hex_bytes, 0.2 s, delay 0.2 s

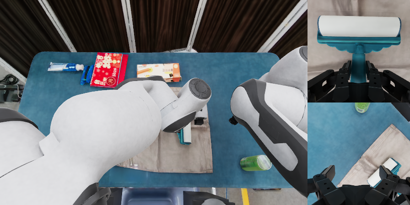R 316 621 202, -2 100 -3, -77 -4 -63, 85. L 84 771 212, -14 99 -2, -3 -3 -100, 28. Camera 858, 1 93 37, 100 -1 0

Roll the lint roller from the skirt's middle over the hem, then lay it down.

7CD81C7DC8267437CE0168048058057F4804801FFF
